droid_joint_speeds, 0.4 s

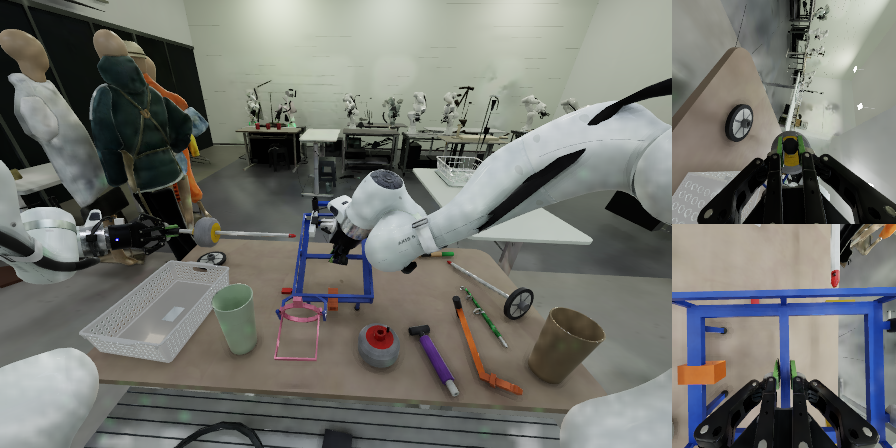R joints -23 21 61 -123 -38 159 -31, 529 10 118, 36 35 -86, 92 3 40, 16. L joints 45 13 -8 -126 -88 106 38, 591 552 151, 69 -69 -21, 29 0 96, 23. Camera -102 -27 571, 88 4 -47, 6 -100 1

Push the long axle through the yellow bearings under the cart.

[0.09, -0.19, -0.12, -0.12, -0.17, 0.20, 0.21, 1.00, 0.00, 0.00, 0.00, 0.00, 0.00, 0.00, 0.00, 1.00]
